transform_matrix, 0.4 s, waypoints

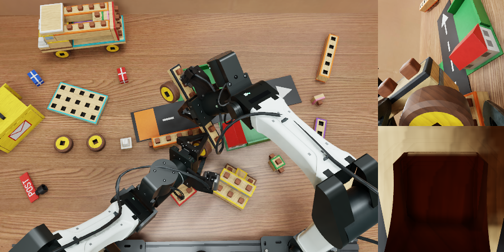R 343 39 156, 17 66 -73, 68 -62 -40, 27. L 249 -3 129, 67 -66 -35, -44 2 -90, 80. Camera 31 40 899, 34 -1 -94, -2 -100 0
right matrix: 0.715 0.679 0.168 0.343 0.431 -0.617 0.659 0.039 0.550 -0.399 -0.733 0.156; gripper: 0.027
left matrix: -0.595 -0.443 0.671 0.249 -0.754 0.020 -0.656 -0.003 0.277 -0.896 -0.346 0.129; gripper: 0.080

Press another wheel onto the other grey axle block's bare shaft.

right matrix: 0.708 0.687 0.165 0.343 0.442 -0.613 0.655 0.037 0.551 -0.391 -0.737 0.154; gripper: 0.000
left matrix: -0.590 -0.449 0.671 0.230 -0.758 0.023 -0.652 0.019 0.277 -0.893 -0.354 0.138; gripper: 0.082
